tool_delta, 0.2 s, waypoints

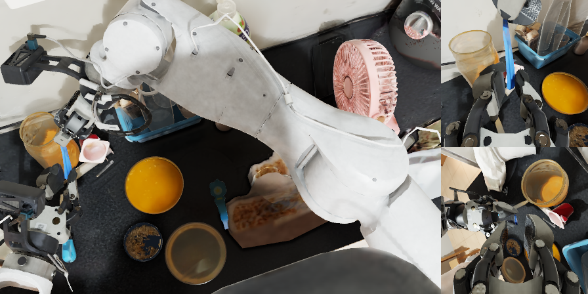R -248 706 269, -62 72 -31, 15 50 85, 23. L -259 770 224, 18 17 97, 98 2 -19, 11. Camera 896, 0 94 33, 100 0 0

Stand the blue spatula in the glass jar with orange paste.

R499500501500500500499 L500500500500500500494
